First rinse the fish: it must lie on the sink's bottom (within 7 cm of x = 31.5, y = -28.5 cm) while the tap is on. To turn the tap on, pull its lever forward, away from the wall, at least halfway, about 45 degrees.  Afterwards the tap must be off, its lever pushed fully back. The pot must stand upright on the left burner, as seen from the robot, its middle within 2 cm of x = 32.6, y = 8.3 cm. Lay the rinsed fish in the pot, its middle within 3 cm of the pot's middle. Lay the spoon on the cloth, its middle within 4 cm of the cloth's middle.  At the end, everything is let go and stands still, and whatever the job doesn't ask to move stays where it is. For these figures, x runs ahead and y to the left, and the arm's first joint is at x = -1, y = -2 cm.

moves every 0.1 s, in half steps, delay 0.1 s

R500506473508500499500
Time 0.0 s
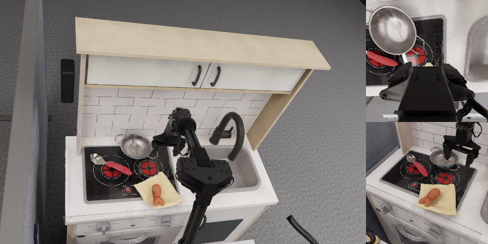C547 R539698401496600497401496488056

R494504447516498500500
R491504431518498500500
R491498431521498500500
R493500432518498500500
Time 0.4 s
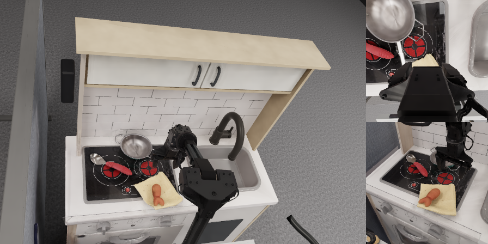C547 R540702389497600508401498487056

R490496457513496501500
R491496465510498501500
R492498466513498501500
R491500465510500501500
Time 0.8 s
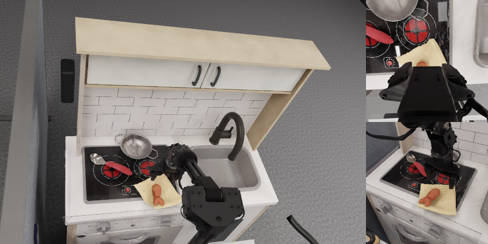C547 R539703380497599515401499485056

R491496474508500499500
R492496479508498499500
R493496483507498501500
R493496486506500502500
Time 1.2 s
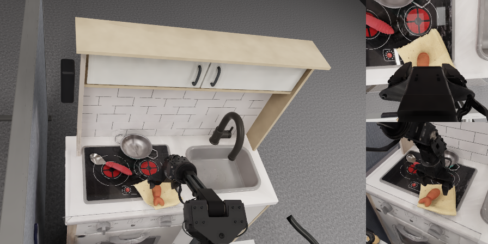C547 R539704375498598520401501485056

R493496486507500501500
R493498486
R493498486504500501500
R494496492
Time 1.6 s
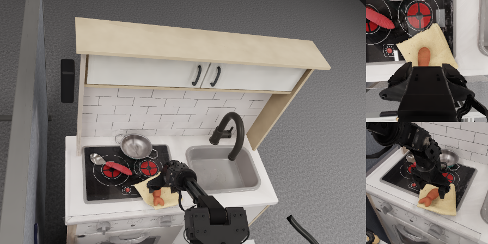C547 R539704373498597522401501485056

R493494496
R494494500
R494496500
R494496500
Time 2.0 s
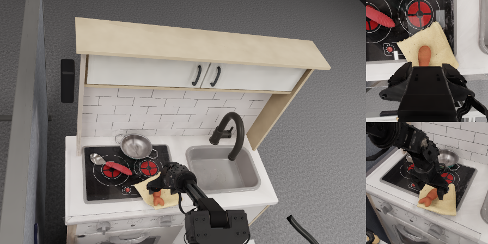C547 R539704372498597523401501485056

R494496500
R496496499
hold
hold
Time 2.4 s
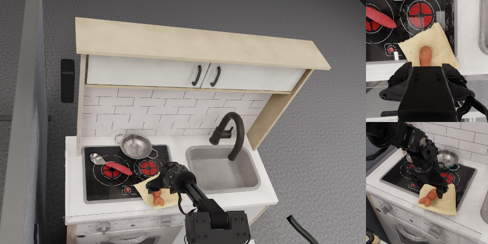C547 R538704372497597524401501485056

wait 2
R499522507
R499546513
R498554511
R499554507
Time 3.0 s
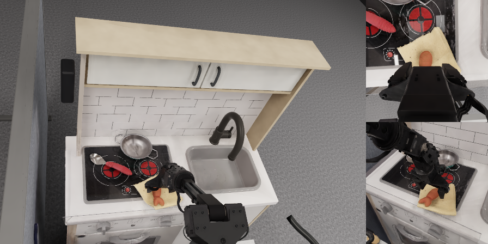C547 R538709375497596526401501485056

R500532503497502500460
R500514497497502500460
R498504499499502502460
R500504500500500500476
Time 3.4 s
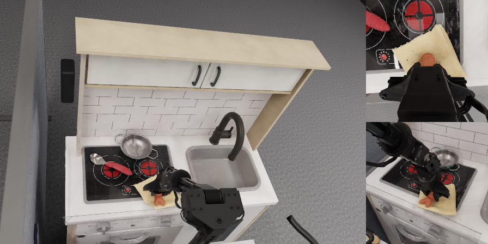C547 R538713375497597525401501485017

R500504500498500499483
R500504500497500500483
R500502500500500500483
R500484500
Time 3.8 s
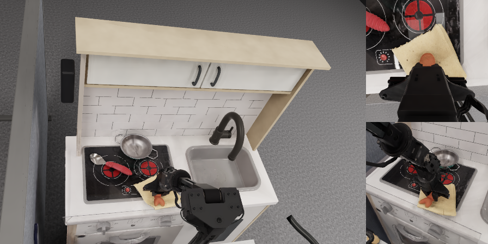C547 R538713375498597525401501486017

R499468502
R509452505
R515440513
R511456515
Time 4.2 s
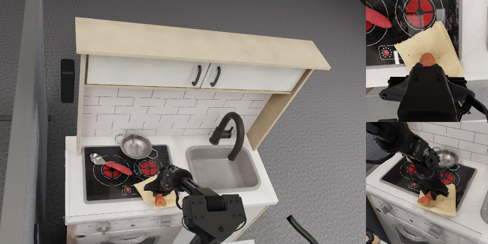C547 R538707374498598522401502484017

R506480511
R502494504
R502494504
R502494504
R502494504
R500494503
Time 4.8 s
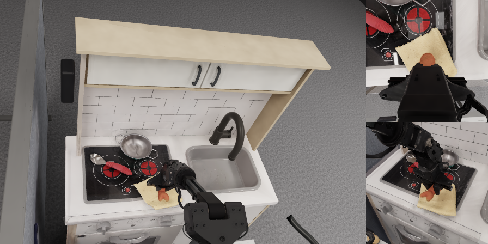C547 R539705375498597524401502485017

R500496500
hold
hold
hold
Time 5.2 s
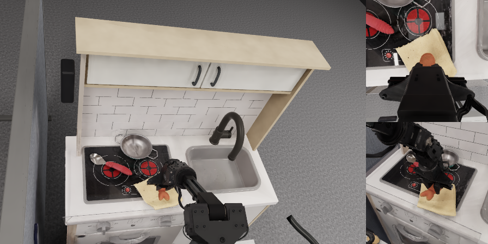C547 R539705376498597524401502485017

R522500511500504500490
R544502526502506501490
R562504533503512500490
R570508532501516498490
R564510530500514500490
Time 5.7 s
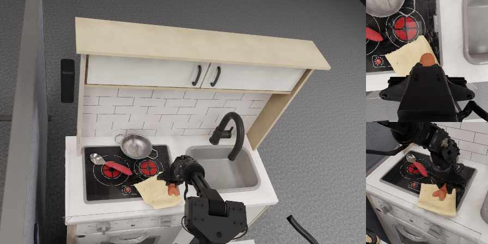C547 R549704381499596527401502489017

R566510531502516501490
R569510534503516500490
R569508534503514500490
R569510534503514500490
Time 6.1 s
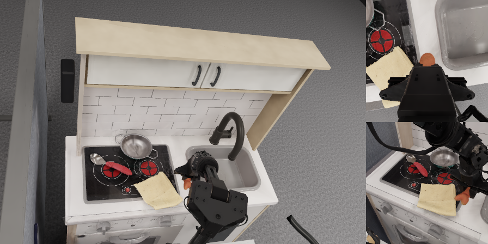C547 R561704388501596529400502497017

R569512534503514500490
R567512533503514500490
R562526533504514501490
R557542532504514501490
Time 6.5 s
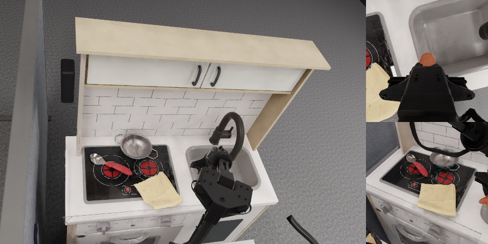C547 R574705395503595532400502505017

R553548528502514501490
R540558522500512500490
R530568521501512498490
R521572518500510500490
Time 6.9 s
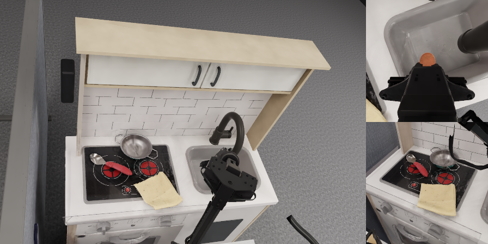C547 R582715401506594534401502514017

R518572516502508501490
R517574515502508501490
R512564508
R507554504
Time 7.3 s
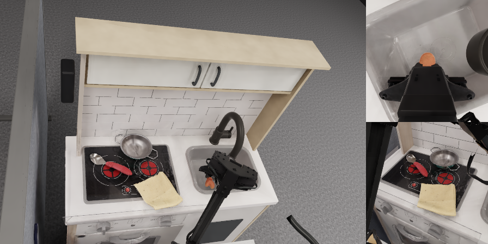C547 R585728404507593535402500518017

R504532501498500499526
R501516498498500499526
R502506501500500500520
R503504500
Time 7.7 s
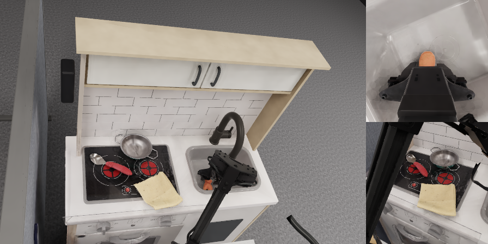C547 R585731405507593535402500518040

R501504498
R500506497
R500504500
R500484484501488498500
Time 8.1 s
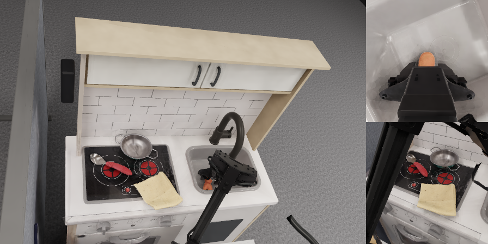C547 R585731405507593535402500518042

R500462470503474500500
R502448459502472501500
R504440459504470501500
R501462474503484500500
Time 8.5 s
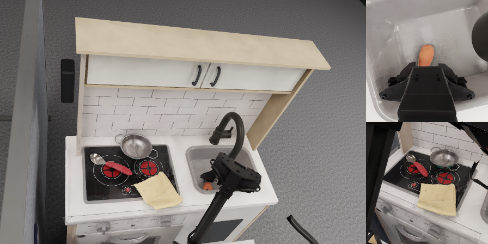C547 R586724399500593537400502495042

R504484490
R498496496
R495498496
R495498496
R495498496
R496500499
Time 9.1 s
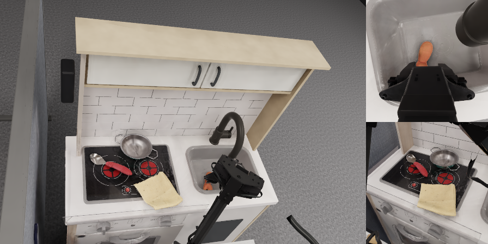C547 R586722398500592538400502495042

R496500499
hold
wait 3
R527502505502492501500
R553504509502484501500
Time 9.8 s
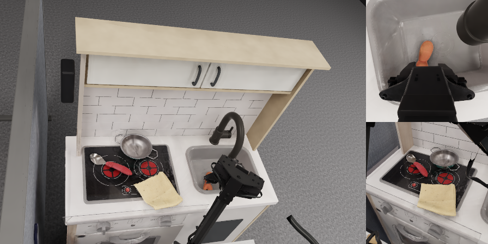C547 R586721397497593537400501490042

R578502518506484500480
R583508515504486501480
R580508515504486501489
R553506509503492500500
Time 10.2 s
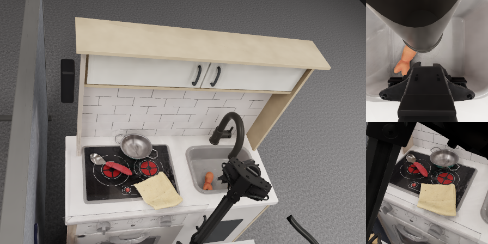C547 R600721401492592539403501477023

R544492520510494504500
R545474537517486505500
R544474538517488505500
R539456550523490507500
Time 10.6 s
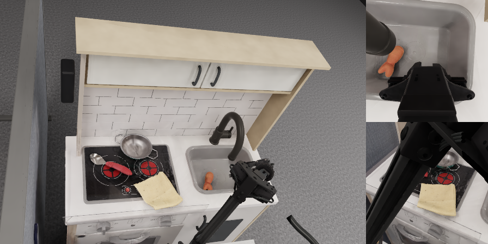C547 R608717406486588545405501469023

R534438567530488511500
R516434578526484507500
R497442580520482504500
R473460573507482501500
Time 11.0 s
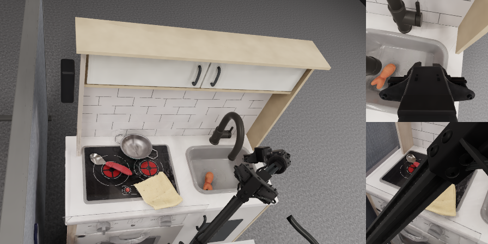C547 R613703419476578557409502459023

R457476564496482499500
R448484559493480496500
R452490554494482495500
R460496545494484495500
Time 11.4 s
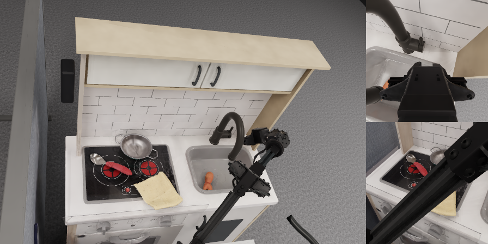C547 R605698430471581552414501450023

R470500537495488496500
R472502532497490497500
R483506520
R488512514
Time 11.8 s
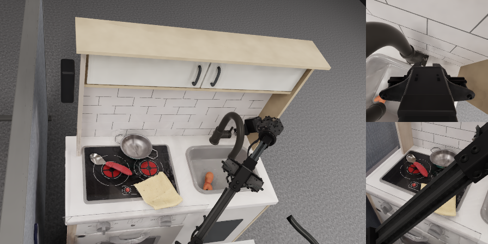C547 R601697435469582548417502444023

R491516513
R491516513
R491516513
R488516514
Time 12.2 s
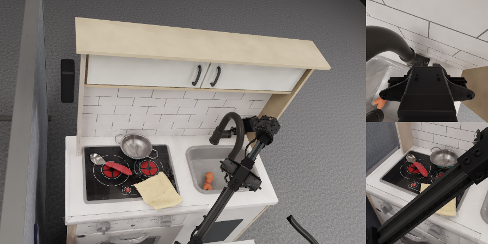C547 R599700437469583547418500443023

R491516513
R494514513
R495508512501502498477
R496506507501500498477
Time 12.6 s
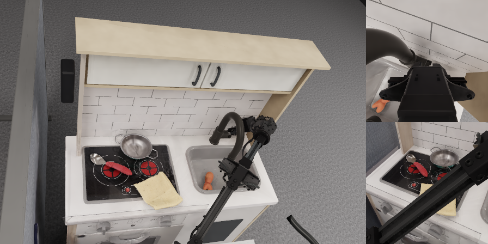C547 R598702438468583546418500443009

R499504507501500498491
R498502506502500501493
R498502506503500500493
R498502506503500500493
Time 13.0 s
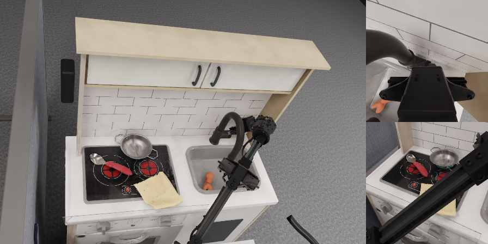C547 R598702438469583546417500444007

R499502504
R500502503
R497504503
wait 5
R498500499516500503493
R501500496532500506493
R505498491540504509493
R502496491540504509493
R504498490537504509493
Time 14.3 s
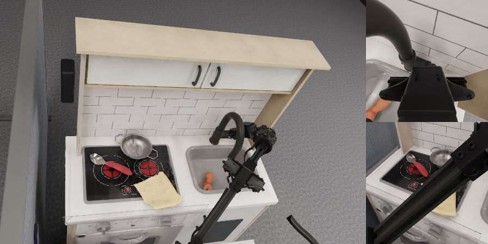C547 R599702437464569563418508444007

R504498493536502508493
R502500491536502508493
R501502493537502509493
R501502493537502509493
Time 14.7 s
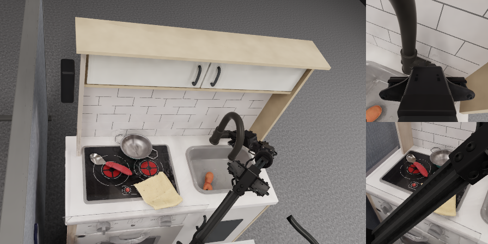C547 R599703435461544581416520449007

R499502492537500509493
R499502492537500509493
R499504492537500509493
R500504494537500509493
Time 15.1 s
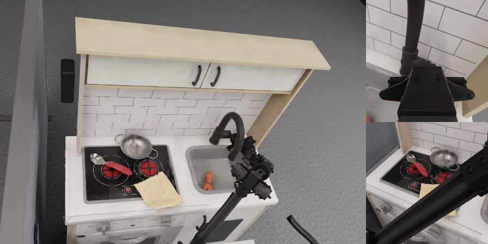C547 R599704433460519589415528456007

R502506494537502509493
R501504496522502506493
R497502497506500502493
R498496499
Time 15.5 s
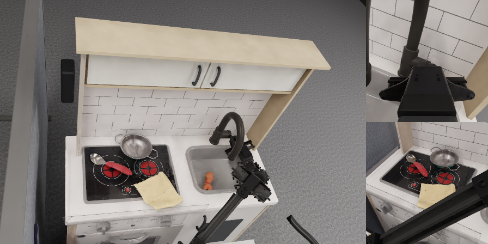C547 R599705433460504592413531461007

R498494499
R498496499
R500496500
R500494500
R498496499
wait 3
R499494502486500495493
R499492504468500494493
R496492507458498490493
R496492507460500488493
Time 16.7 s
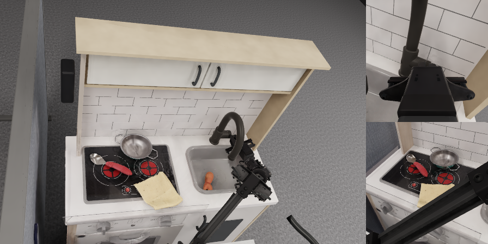C547 R599704433460519590414527456007

R496490510460500488493
R496492510458498490493
R496492510460498488493
R498494511461500487493
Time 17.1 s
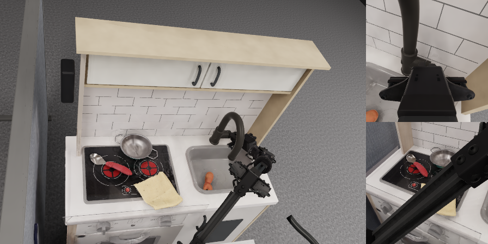C547 R599703435462547579416518449007

R499494513461500487493
R498494514462500488493
R498498514462500488493
R497500516462500488493
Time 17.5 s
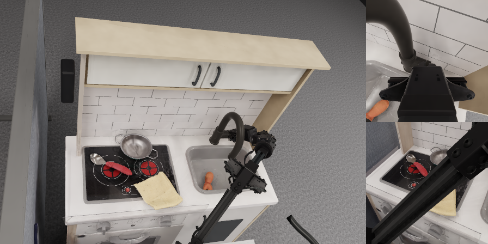C547 R599702436465568564417509445007

R498502514462500488493
R497502516462500488493
R499504513480502493493
R502508510
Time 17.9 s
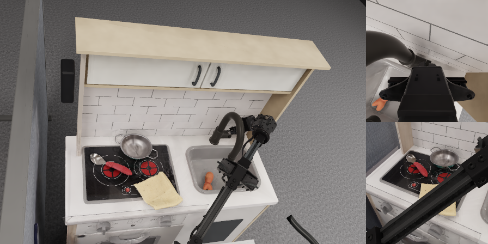C547 R598702438469585542419499442007

R500504506
R500502506
R500504506
R500504506
R499502507
R500502506
R500504506
R500502506
R500504506
R499502507
R499502504500504500522
R500502506500504500522
R499502504501502498516
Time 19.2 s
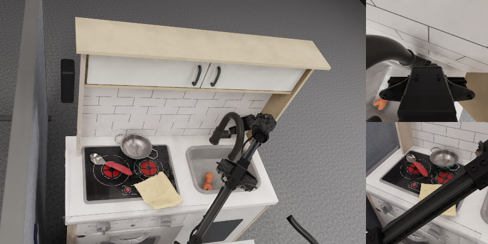C547 R597702439469585542418498443026

hold
R508498497
R505500497
R504500498
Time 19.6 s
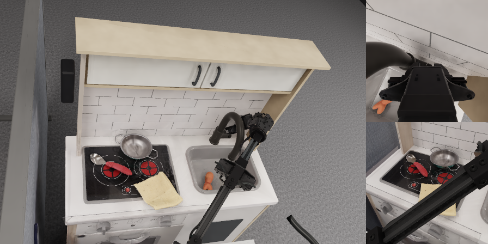C547 R597702439469585542418499443028

R511478494503500500500
R516458490506500502500
R530462475510504504500
R542472462513510503500
R553492448513516503500
R553510443512518505500
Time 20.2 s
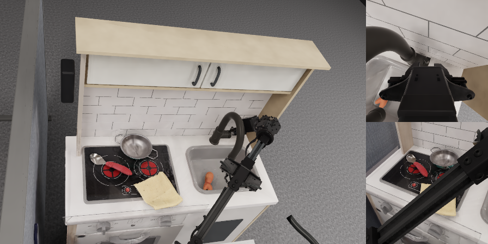C547 R602699433469582549416500446028

R549518442509520505500
R534510461507514504500
R526516459503514503500
R522528450502514501500
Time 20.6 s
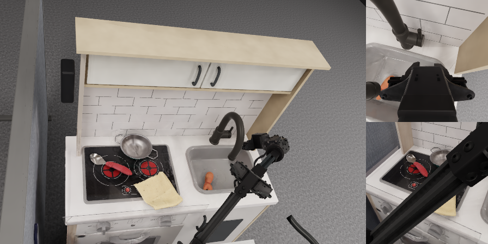C547 R609703425472579555411500455028

R523534443502516501500
R519518463502512501500
R506520463491510498500
R493536457483510493500
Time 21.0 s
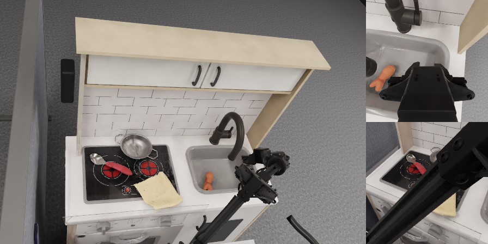C547 R613710415478580556407499464028

R485548447478510491500
R491528468488506495500
R481522470486508495500
R472530459480512493500
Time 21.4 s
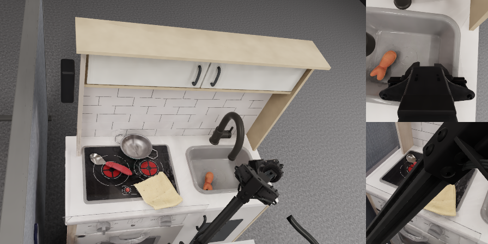C547 R611718406485587547404500470028

R463532460480510493500
R447516472488514495500
R433502479494518498500
R425494482496520499500
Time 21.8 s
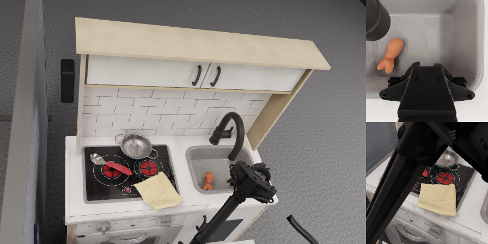C547 R602723399493592538402500482028

R451494492497510500500
R451482495498504499500
R441474491495506496500
R433470489497502495500
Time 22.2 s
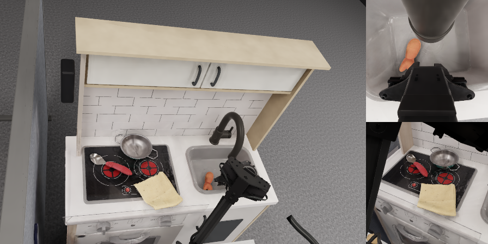C547 R591721396497594535400500492028

R426452493497482492513
R421436489494466489513
R422442495494464489507
R423458496495468490500
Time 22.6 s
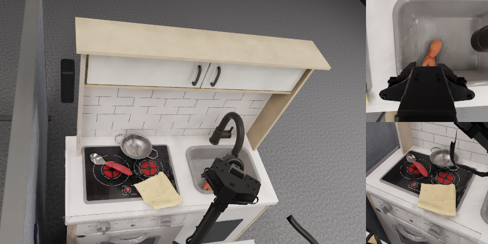C547 R578711395499595532403507476040

R435472496495474493500
R432484496495474493500
R426492496494472492500
R426496496492472493500
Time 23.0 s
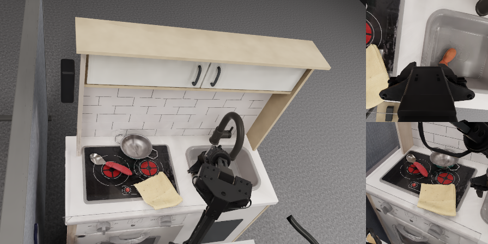C547 R565707395499596528410511459040

R423498496494472495500
R422500495494472492500
R425500495494472492500
R422500495492470493500
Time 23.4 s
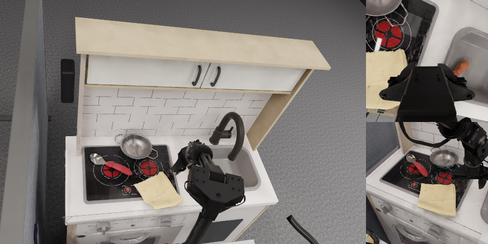C547 R551707395499597524419514443040

R420500494492470493500
R425498498495472493500
R425498498494472492500
R422498498494472492500
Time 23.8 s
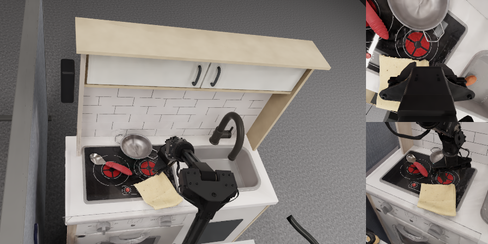C547 R537706393500598520432515428040

R425500498494472492500
R425502498494472492500
R425504498494474492500
R430504497494474492500
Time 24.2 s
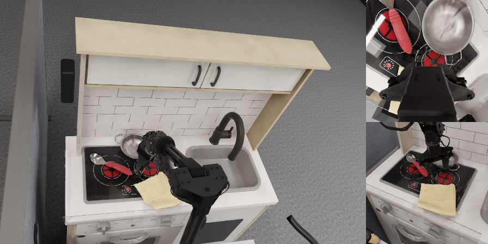C547 R525706393502599517444515418040

R454504497494482495500
R464502498495488496500
R464502498497488495500
R466500499498486496500
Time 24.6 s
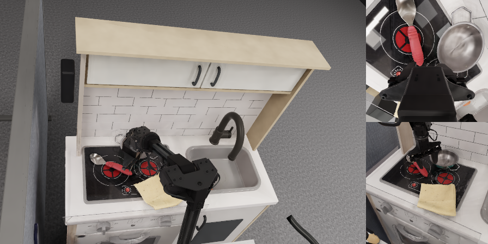C547 R515707393504599514456514412040

R470502498497488497500
R479502497497492497500
R481502497497492497500
R481500497498492496500
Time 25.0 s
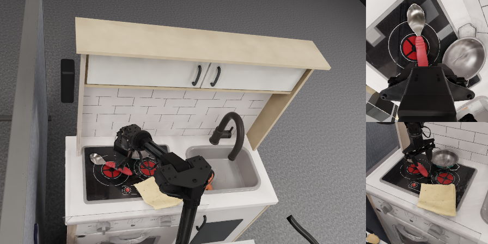C547 R510707393504599513460513409040

R484500500498494496500
R483502498497492497500
R484502500497494497500
R493502499
